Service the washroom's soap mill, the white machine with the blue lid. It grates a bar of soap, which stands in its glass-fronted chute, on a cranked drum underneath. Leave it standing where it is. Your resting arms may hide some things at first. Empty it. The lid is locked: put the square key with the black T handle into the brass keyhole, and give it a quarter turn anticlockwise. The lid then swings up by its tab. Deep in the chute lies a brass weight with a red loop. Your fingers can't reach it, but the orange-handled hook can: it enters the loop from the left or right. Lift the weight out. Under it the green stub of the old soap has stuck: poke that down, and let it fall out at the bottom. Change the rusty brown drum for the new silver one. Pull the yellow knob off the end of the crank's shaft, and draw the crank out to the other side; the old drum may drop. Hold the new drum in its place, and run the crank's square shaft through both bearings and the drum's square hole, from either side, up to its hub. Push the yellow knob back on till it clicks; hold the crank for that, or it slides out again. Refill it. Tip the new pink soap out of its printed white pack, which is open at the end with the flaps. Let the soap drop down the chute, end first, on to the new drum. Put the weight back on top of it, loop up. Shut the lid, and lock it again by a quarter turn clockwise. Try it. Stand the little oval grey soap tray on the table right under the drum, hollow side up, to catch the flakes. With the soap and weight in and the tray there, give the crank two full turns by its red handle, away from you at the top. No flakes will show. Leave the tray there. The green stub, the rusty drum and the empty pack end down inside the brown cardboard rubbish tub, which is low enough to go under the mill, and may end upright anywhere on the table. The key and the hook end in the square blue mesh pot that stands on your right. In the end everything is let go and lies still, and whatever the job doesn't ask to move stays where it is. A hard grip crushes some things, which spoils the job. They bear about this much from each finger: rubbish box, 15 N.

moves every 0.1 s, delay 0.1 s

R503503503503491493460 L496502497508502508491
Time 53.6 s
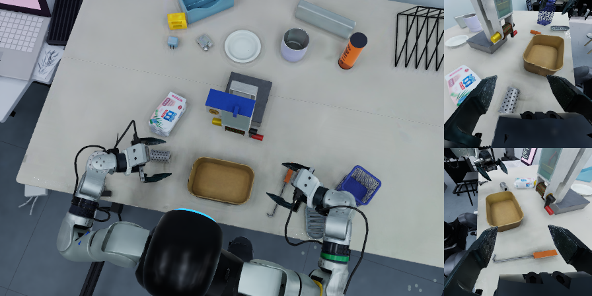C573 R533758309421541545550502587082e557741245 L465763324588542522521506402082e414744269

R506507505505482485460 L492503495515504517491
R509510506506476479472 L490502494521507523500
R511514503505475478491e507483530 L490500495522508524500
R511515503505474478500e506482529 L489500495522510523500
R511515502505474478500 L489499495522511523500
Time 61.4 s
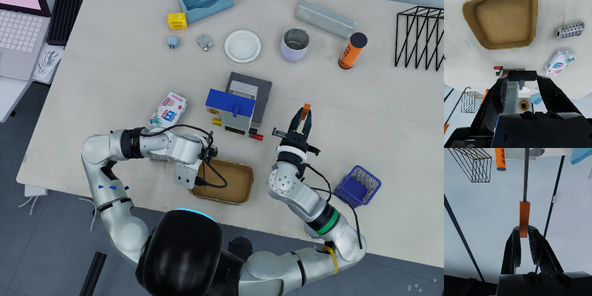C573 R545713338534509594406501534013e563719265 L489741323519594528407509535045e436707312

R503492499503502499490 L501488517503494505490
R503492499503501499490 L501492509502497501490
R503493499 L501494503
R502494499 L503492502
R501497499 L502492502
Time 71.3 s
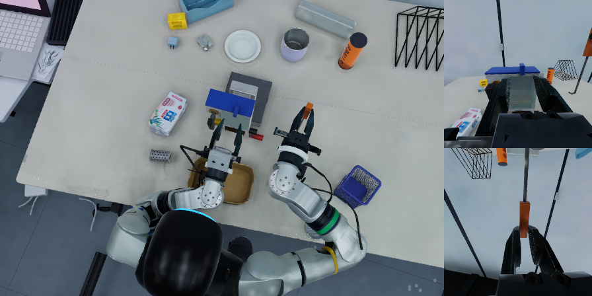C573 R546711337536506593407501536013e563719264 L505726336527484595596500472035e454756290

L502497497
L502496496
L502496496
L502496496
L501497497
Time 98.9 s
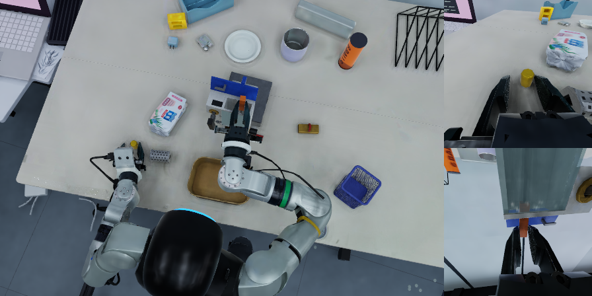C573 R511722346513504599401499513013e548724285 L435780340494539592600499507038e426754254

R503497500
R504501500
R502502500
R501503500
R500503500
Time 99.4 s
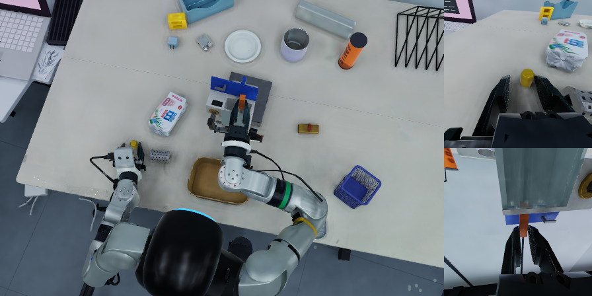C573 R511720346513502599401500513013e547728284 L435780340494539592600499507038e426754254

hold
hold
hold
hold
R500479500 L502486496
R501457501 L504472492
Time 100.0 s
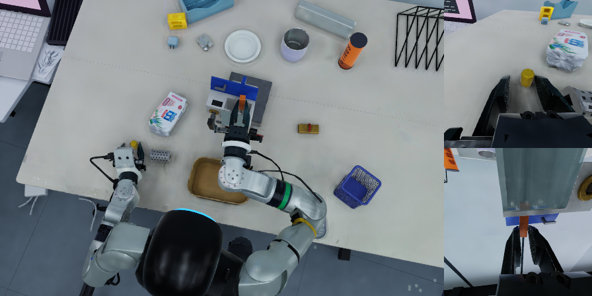C573 R511720346513503599401500513013e547727285 L435780339494539592600499507038e425753254

R501443501 L517464497502509499505
R502445501 L528466503502517497505
R506447500497501502490 L540474505501526496500
R509449499497501503490 L548478505501530495500
R530465488500499511490 L554481499501533496500
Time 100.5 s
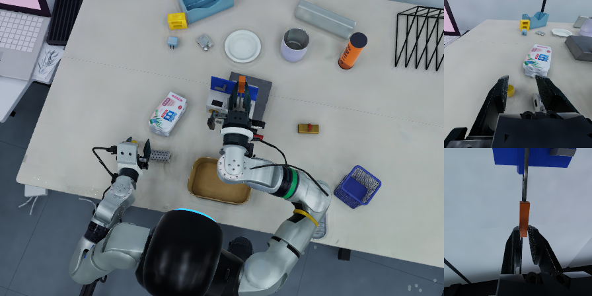C573 R510694346511500599401500511013e547712287 L446767340515537592599498484043e419749257

R548482478503498518490 L556483494501533497500
R559498473506499520490e546517451 L559485485500534499500
R553502474508499518490e538519445 L560486480500534500500
R553511477507503514490 L560488474499534501500
R552516480507505512490 L559490470498534502500
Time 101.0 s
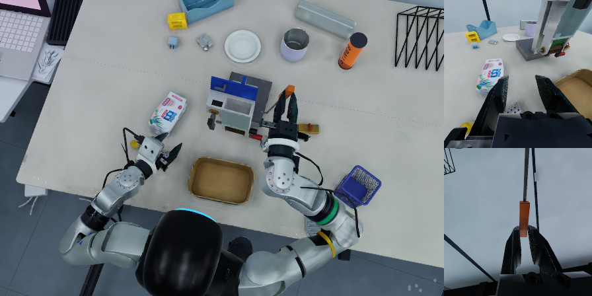C573 R535692337516500599404477516013e561714270 L471759336560535572578497437043e415746268

R552518480506507508490 L557494466497534504500
R552516480506509505490 L554497463496534506500
R552516477504511501490 L549503463495533509500
R553516475502513498490 L544508463494532511500
R555515470499515494490 L535515469492531513500
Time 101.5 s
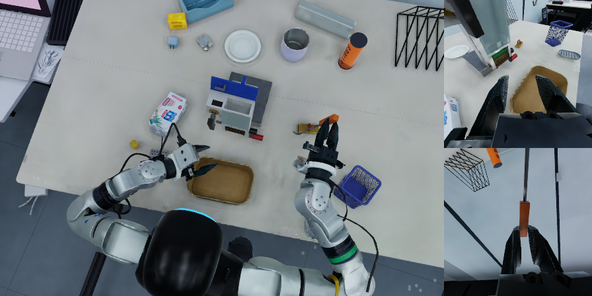C573 R560709328530504595410468530012e565720245 L496754321585542532535501406043e419743286

R557513467497517491490 L528520474490530515500
R556509464493517487490 L517523486490525515500
R552507464490516485490 L508523495491520514500
R543503467488513486490 L501521504493514511500
R537501470487511488490 L499516509495511509500
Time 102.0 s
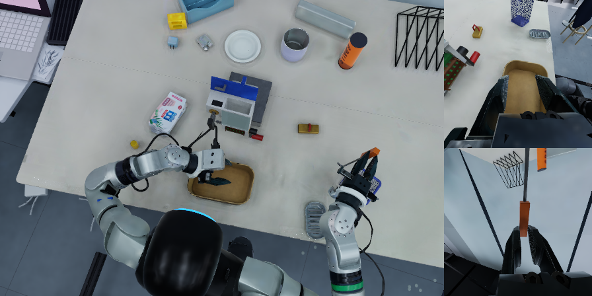C573 R583718312553509584417486554012e561723229 L506762312579560491495492400043e429739301

R524520483490507493490 L497513513496509507500
R515541494493504498490 L496511515496508506500
R508556502493501503490 L495510517497507505500
R505560505493500504490 L495508518497506505500
R505550506492500505490 L497504514499503503500
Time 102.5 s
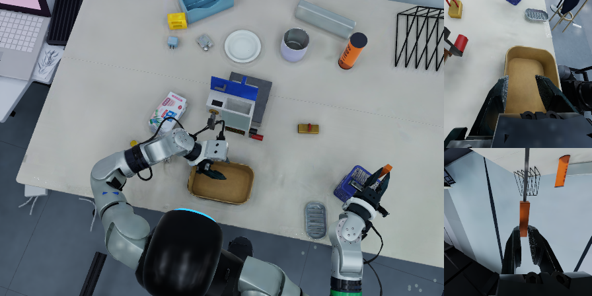C573 R592731307560516578421498561012e559726225 L503769317569568475482482403043e433735306

R506541506491500506490 L500500509
R506533506490500506490e507491511 L501498505
R507532506489500507490e508490512 L501498505
R505523503493500505490 L501498505
R503514500496501504490 L501498504
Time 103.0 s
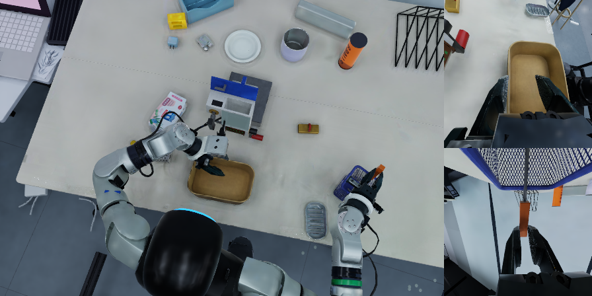C573 R594746311558529576421499561012e560728230 L503770319568568473481481404043e435734307

R501507498498500502523 L501497502
R500505498498500501523 L501497501
R500504498498500500517 L502498501
R500504498 L502498500
R500503499 L501498500
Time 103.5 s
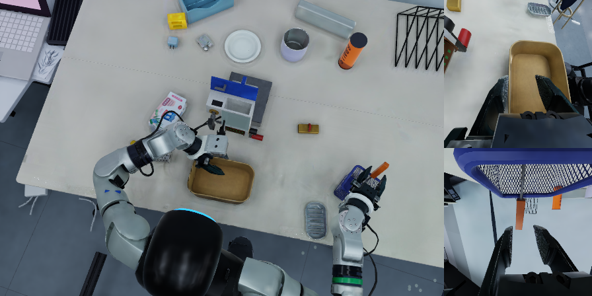C573 R594748311558531575421498561034e561728230 L503770319567569473481481404043e435734307

L501498501
hold
hold
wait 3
R488492488501499504496 L498507501
R476486476502497509500 L496514503
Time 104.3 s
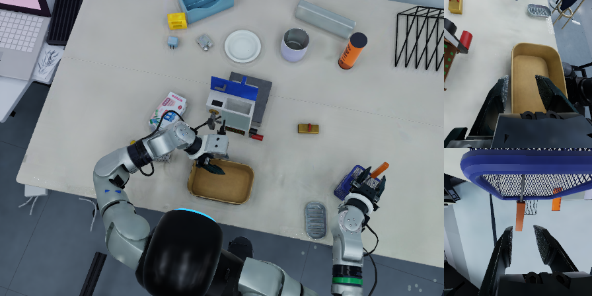C573 R594748311557532575421499561034e561727230 L503770319568569473481481404043e435734307

R468487484507493518500 L496521500
R469491499511490524500 L497524497
R470501504511490529500 L499516496499501500462
R469507502510490531500 L499508498500501500462
R468505501510491532500 L499504498500501501477
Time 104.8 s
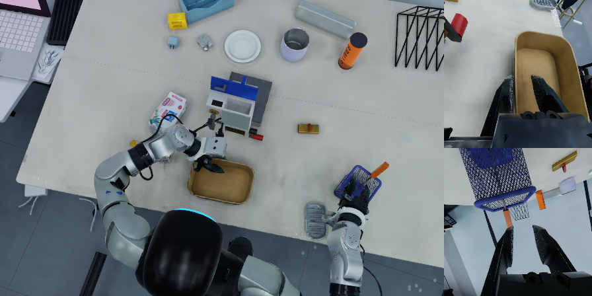C573 R583748304540541582420473553031e557725221 L502776320568568474481482403028e435737306

R468503501510492532500 L499504497
R469498501511492532500 L499503497
R470496501511493532500 L499503497
R472493501512494532500 L499503497
R473491502512495533500 L499503497
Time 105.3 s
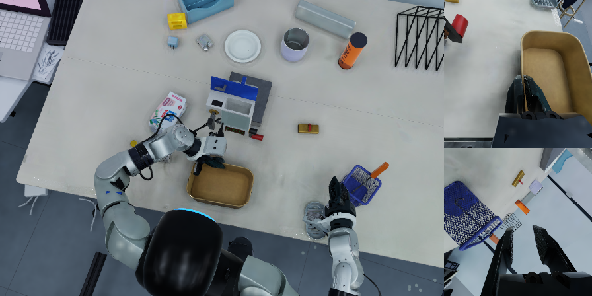C573 R569748305508537592441427534031e554728218 L502776321568568474481483403003e435737306

R476490503512496533500 L499503497
R477489503512496534500 L499503497
R481489502511497534500 L499502498
R483488502511498534500e492517502 L499502498
R487490502510499534500e492518503 L499502498
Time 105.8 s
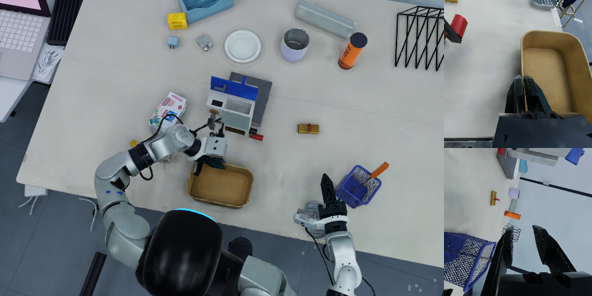C573 R560743307491519598481403517031e552732218 L502776320568568474481483403003e435737306

R490492502509500535500 L499502498
R493496501507500535500 L499502499
R494497501506501536500 L499502499
R495497501506501536500
R496497501506501536500
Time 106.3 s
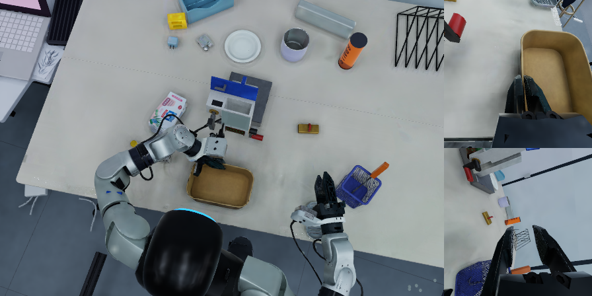C573 R558740308489501599531405504031e549739219 L502776320568569474480483403003e435737306

R497496502506502535500
R496495503506502535500
R496495505506503535500
R495495506506503535500
R496498508504504535500
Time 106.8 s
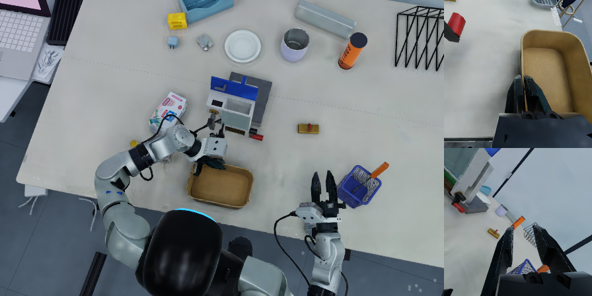C573 R559739309498488599573432493031e545743220 L502777320568569474480483403003e435737306

R496500508502504535500e487514505
R495504509500504536500e488514506
R493507509499503536500
R490510510497502535500
R487512511496502535500
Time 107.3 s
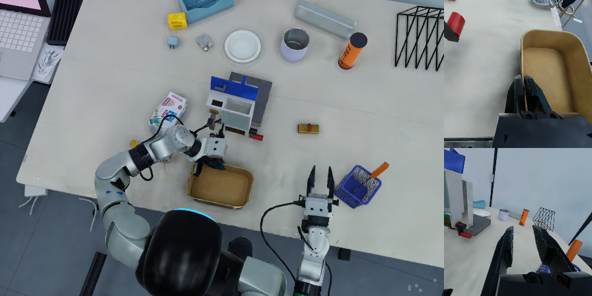C573 R560740312512488599595472485031e541748222 L502777320568569474480482404003e435737306

R482513510494501533500
R479514510492500532500
R475513508491499529500
R472512507491498528500
R470510505491497525500
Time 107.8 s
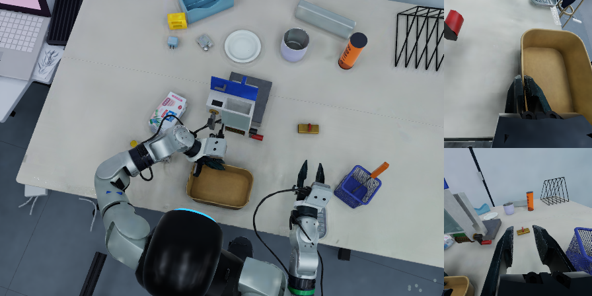C573 R555746317520508598596520478031e540752227 L502777320568569473481482404003e435737306

R468508505491496523500
R468505503492496521500
R468503502492495519500
R476501501495496513500
R484500500498496507500
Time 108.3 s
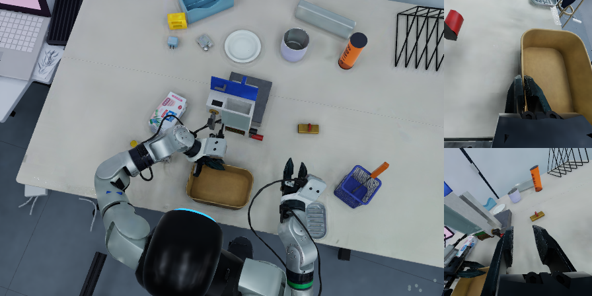C573 R546750318514526596586544476031e541754232 L502777320568569473481482404003e435737306

R490499500500497503500
R492498501501498502500
R493498501
R493498501
R494497501
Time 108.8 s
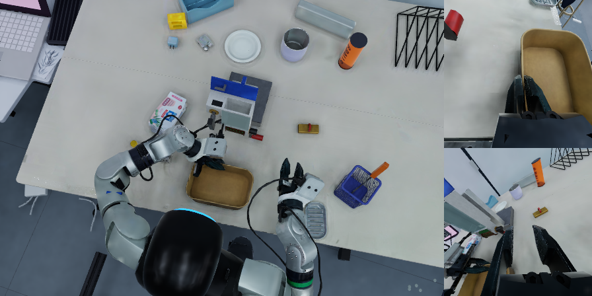C573 R544750318511528595585547476031e541754233 L502777320568569473481482404003e435737306

R496498500
R498499500
hold
hold
hold
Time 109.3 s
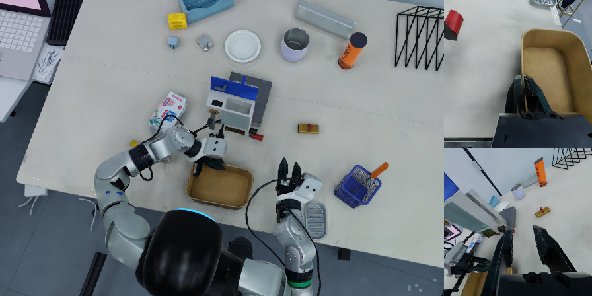C573 R542749318510527596585548477031e541754233 L502777320568569473481482404003e435737306

L504491498500498498500
L508483495501497497500
L515479492502494495500
L521479490503493492500
L521481489503490492500
L520480489503489491500
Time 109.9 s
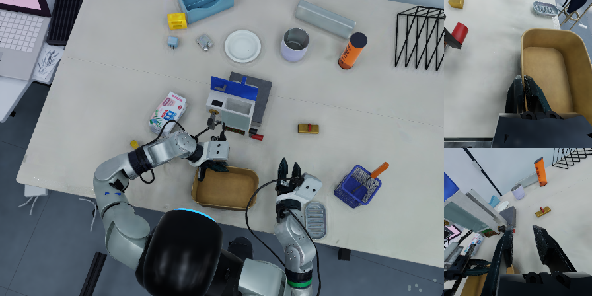C573 R542750318510527596585548477031e541754233 L505773317571568481489484402003e435738304

L517479491503486492500
L515479493503484492500
L509480495502481493500
L503482498502479493500
L497485501501478495500
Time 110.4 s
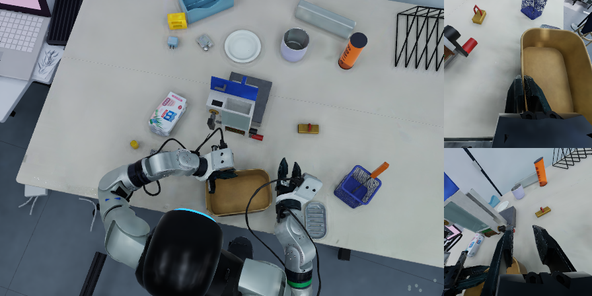C573 R542750318510528596585548477031e541754233 L510768314578563502514486402003e435745299

L493487503501477496500
L488491505500476497500
L484494506500475498500
L481497508500474500500
L479499508499473500500
